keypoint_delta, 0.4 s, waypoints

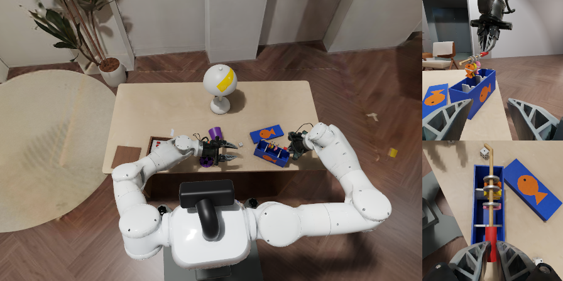R 366 1102 544, -29 93 24, 45 -10 89, 12. L 110 1123 536, 98 18 -5, -5 2 -100, 39. Camera 1251, 0 88 47, 100 0 0

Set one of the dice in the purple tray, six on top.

R501501499505500511494502490 L469535538456596489463596497
